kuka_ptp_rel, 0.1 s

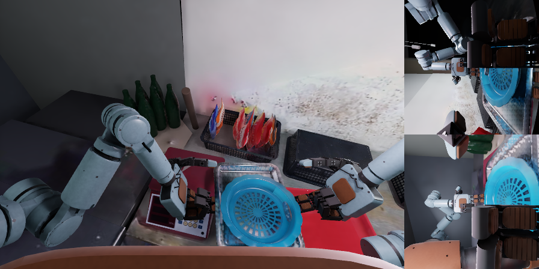R joints 140 -83 75 103 56 -138 -36, 348 -272 337, 18 96 20, 46 -27 85, 127, tips -77 -52 121, -119 -195 100, -95 -209 95, -14 -81 61, 5 -92 53. L joints -133 -103 -61 83 -31 -117 42, 346 -35 336, 14 -97 22, -43 -26 -87, 126, tips -79 57 118, -111 198 98, -87 212 93, -12 83 62, 8 92 53. Torso joints 296. Base. Camera 59 -1 806, 71 0 -70, 1 -100 0

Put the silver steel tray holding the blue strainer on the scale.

R: GRIP(123.2)
L: GRIP(123.2)
SET_base({forward 0.4, left 1.0, turn_left 0.10})
